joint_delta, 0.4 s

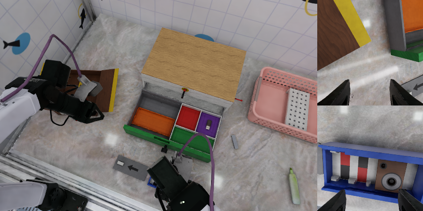R joints 61 94 61 -45 2 54, 169 -28 69, 13 15 -98, 10 -99 -14, 50. L joints 11 87 57 -51 29 17, 291 282 104, 22 -45 -87, -17 -89 42, 39. Camera 144 0 753, 36 14 -92, 35 -94 0

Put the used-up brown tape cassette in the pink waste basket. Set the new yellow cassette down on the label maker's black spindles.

R506520505491549561499 L518558585497443289501
